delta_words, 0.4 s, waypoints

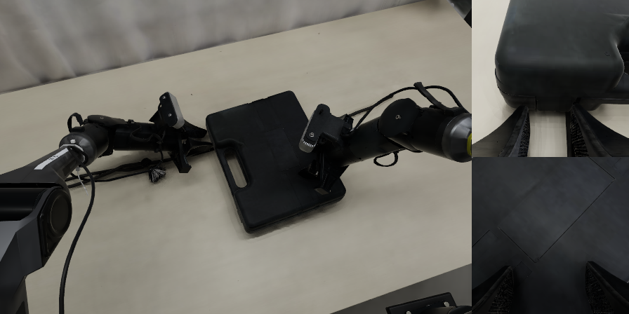R 150 582 298, -42 88 20, 41 -1 91, 55. L -74 630 375, 80 54 27, 36 -7 -93, 32. Camera 656, 0 89 47, 100 0 0

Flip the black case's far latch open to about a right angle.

R right 4 down 19 near 14 tipnear 4 ccw 1 tipright 1 open 1 L left 2 up 5 near 1 tipnear 5 tipleft 16 close 12
